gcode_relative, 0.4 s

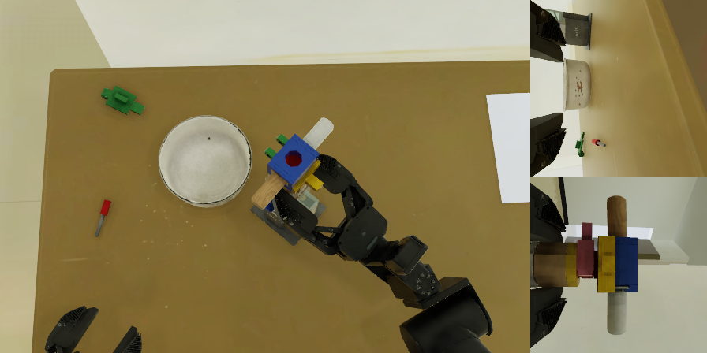R 416 -78 211, 68 69 26, 71 -70 2, 47. L 237 215 95, 75 -45 -49, 51 86 -1, 59. Camera 154 -16 1156, 27 -3 -96, -10 -100 0

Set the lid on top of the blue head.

T1 G91 G1 X0.1 Y0.5 Z-9.3 A0.0 B0.0 C0.0 S1.7
T2 G91 G1 X0.0 Y0.0 Z0.0 A0.0 B0.0 C0.0 S60.1
